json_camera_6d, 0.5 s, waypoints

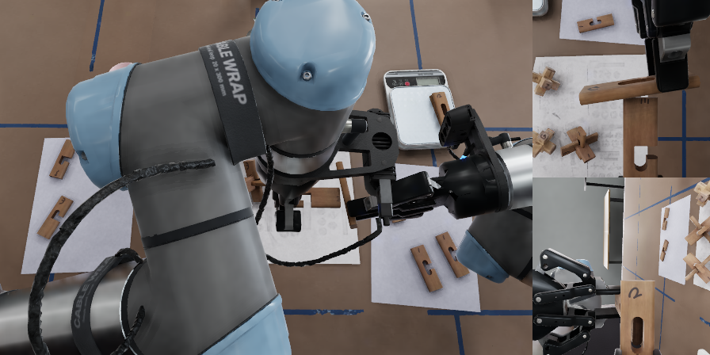R 122 43 529, -96 23 19, 26 31 91, 28. L 24 25 533, -1 35 94, -1 94 -35, 28. Camera 809, 1 -34 -94
{"right": {"position": [0.122, 0.043, 0.529], "rotation": [-0.147, -0.923, 0.356, 0.256, 0.312, 0.915], "gripper": 0.028}, "left": {"position": [0.024, 0.025, 0.533], "rotation": [1.000, 0.011, 0.010, -0.006, 0.937, -0.349], "gripper": 0.028}}

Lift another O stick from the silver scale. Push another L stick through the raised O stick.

{"right": {"position": [0.118, 0.049, 0.532], "rotation": [-0.130, -0.923, 0.362, 0.211, 0.331, 0.920], "gripper": 0.000}, "left": {"position": [0.024, 0.025, 0.534], "rotation": [1.000, 0.012, 0.010, -0.008, 0.937, -0.349], "gripper": 0.000}}
